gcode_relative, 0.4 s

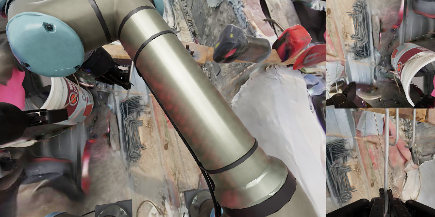R 479 75 467, -2 -43 -90, -20 -88 43, 7. L 374 278 517, 46 3 -89, -1 100 2, 88. Camera 209 10 887, 38 -10 -92, -12 -99 6

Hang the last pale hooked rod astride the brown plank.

T1 G91 G1 X60.4 Y-10.8 Z14.1 A0.0 B0.0 C0.0 S0.0
T2 G91 G1 X0.0 Y0.0 Z0.0 A0.0 B0.0 C0.0 S87.6
